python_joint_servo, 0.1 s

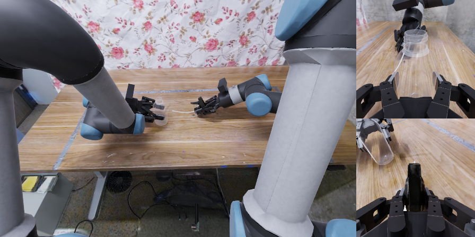R joints -196 -60 119 -140 -35 -86, 565 -68 38, 15 81 -57, 92 -32 -21, 30. L joints -184 -51 120 -177 -159 70, 522 112 72, 4 -94 -35, -100 -4 0, 56. Camera -13 53 575, 70 -2 -72, -4 -100 -1
right.servo_j([-3.428, -1.049, 2.081, -2.449, -0.618, -1.495])
right.gripper.move(0.030)
left.servo_j([-3.220, -0.884, 2.093, -3.098, -2.767, 1.227])
left.gripper.move(0.056)

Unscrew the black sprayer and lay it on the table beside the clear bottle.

right.servo_j([-3.426, -1.043, 2.083, -2.457, -0.618, -1.494])
right.gripper.move(0.000)
left.servo_j([-3.214, -0.878, 2.077, -3.074, -2.770, 1.242])
left.gripper.move(0.016)
